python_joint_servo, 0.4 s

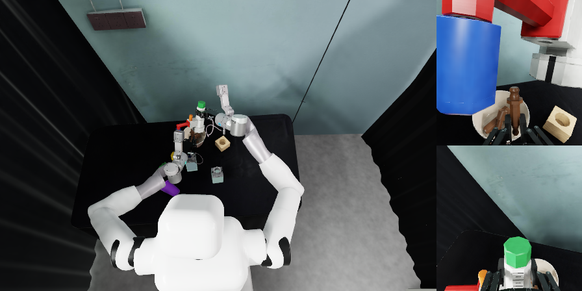R joints 63 26 -46 -82 95 42 -24, 628 20 329, 64 62 -47, 48 -79 -39, 35. L joints -52 37 76 -97 -74 1 39, 580 75 158, 90 -26 -35, -23 -96 14, 13. Camera -96 -48 1296, 49 -1 -87, -1 -100 1
right.servo_j([1.094, 0.456, -0.808, -1.437, 1.650, 0.734, -0.415])
right.gripper.move(0.035)
left.servo_j([-0.899, 0.643, 1.323, -1.696, -1.284, 0.026, 0.684])
left.gripper.move(0.013)

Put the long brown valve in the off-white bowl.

right.servo_j([1.094, 0.456, -0.808, -1.434, 1.649, 0.734, -0.415])
right.gripper.move(0.000)
left.servo_j([-1.080, 0.533, 1.245, -1.338, -1.574, 0.369, 0.494])
left.gripper.move(0.000)
